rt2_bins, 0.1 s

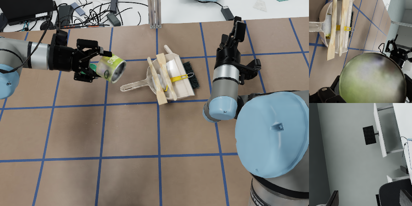R 692 -265 298, 97 -23 7, 11 18 -98, 88. L 561 149 287, 8 -90 -42, 30 -39 87, 84. Camera 178 -17 824, 41 4 -91, -2 -100 -5

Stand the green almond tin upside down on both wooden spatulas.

0 128 128 128 128 128 128 0 128 128 128 128 128 128 128
